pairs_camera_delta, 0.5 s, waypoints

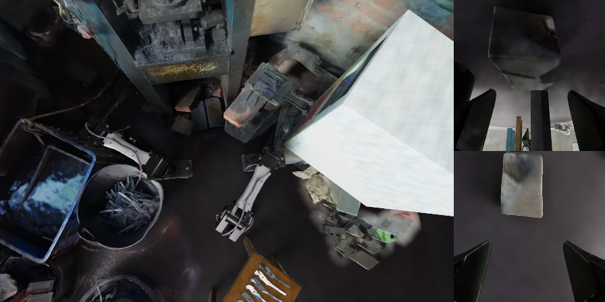R 66 401 1179, 49 38 78, -32 92 -24, 86. L -524 28 1213, 15 28 95, 56 -82 15, 86. Camera 1323, 4 -18 -98

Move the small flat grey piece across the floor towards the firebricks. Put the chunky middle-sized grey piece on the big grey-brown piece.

R: position x=+13 y=-8 z=+20 rotation rx=+2.2 ry=+2.6 rz=+1.3 grip=+1 | L: position x=-1 y=+0 z=+0 rotation rx=+0.0 ry=-0.1 rz=+0.1 grip=+1
